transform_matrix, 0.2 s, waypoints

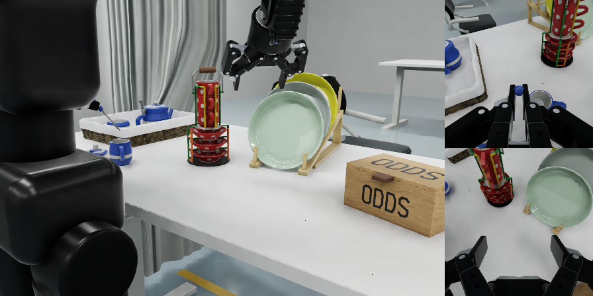R 355 -156 204, 41 50 -76, 77 -63 0, 86. L 243 241 143, 88 -32 -35, -37 -93 -9, 11. Camera -315 -654 304, 73 64 -26, 66 -75 0
right matrix: 0.484 0.773 0.409 0.355 0.590 -0.634 0.500 -0.156 0.646 -0.001 -0.763 0.204; gripper: 0.086
left matrix: 0.295 -0.368 0.882 0.243 -0.205 -0.926 -0.317 0.241 0.933 -0.087 -0.349 0.143; gripper: 0.011

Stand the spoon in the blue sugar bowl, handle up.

right matrix: 0.485 0.775 0.405 0.355 0.589 -0.632 0.503 -0.156 0.646 -0.006 -0.763 0.204; gripper: 0.087
left matrix: 0.208 -0.063 0.976 0.319 -0.262 -0.965 -0.007 0.323 0.942 -0.255 -0.218 0.141; gripper: 0.000
